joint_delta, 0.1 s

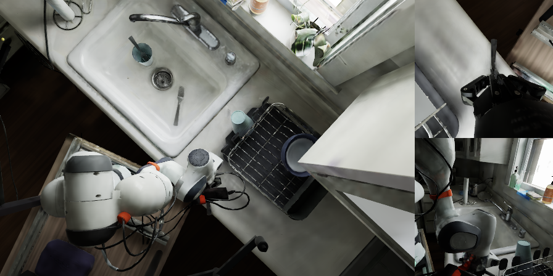R joints -46 4 -17 -157 -57 153 -44, 130 -356 206, -34 -23 -91, -57 82 0, 8. Camera 274 -294 1629, 3 2 -100, 42 -91 0

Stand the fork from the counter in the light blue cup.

R503429502470532460460492
